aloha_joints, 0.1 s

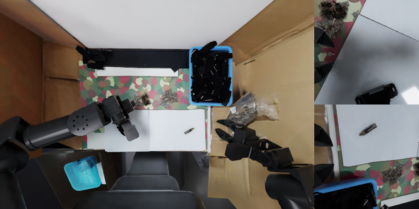R joints 68 -45 -37 -139 13 6 56, 210 -312 101, 27 40 -88, 96 -8 26, 31. L joints -45 45 -81 -119 -43 9 -84, 292 95 25, 1 0 -100, -43 90 -1, 24. Camera 323 -52 801, -3 1 -100, -1 -100 -1
[-0.789, 0.783, -1.411, -2.083, -0.749, 0.160, -1.464, 0.26, 1.187, -0.788, -0.647, -2.430, 0.229, 0.101, 0.970, 0.33]

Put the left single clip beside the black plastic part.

[-0.785, 0.781, -1.416, -2.078, -0.755, 0.160, -1.459, 0.25, 1.187, -0.788, -0.647, -2.430, 0.229, 0.101, 0.970, 0.34]
